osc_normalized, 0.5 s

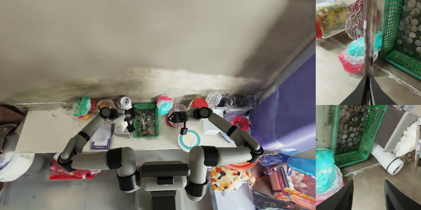R 361 -76 296, 19 66 -72, -29 74 60, 35. L 396 127 289, 25 -64 -73, 2 75 -66, 4. Camera -90 35 1350, 46 -3 -89, -4 -100 1

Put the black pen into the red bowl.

[0.029, 0.160, -0.047, 0.010, -0.021, 0.071, 0.20, 0.030, -0.381, -0.046, 0.016, -0.113, -0.254, 1.00]
